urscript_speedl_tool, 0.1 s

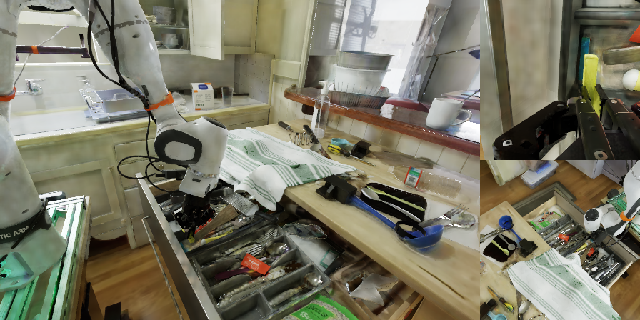R -131 519 526, -22 97 -14, 80 26 54, 11. Camera 417, 2 45 89, 100 -4 0

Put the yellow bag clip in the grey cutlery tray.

speedl(in_tool([0.000, 0.000, 0.000, 0.00, 0.00, 0.00]), a=5)
rq_move(255)
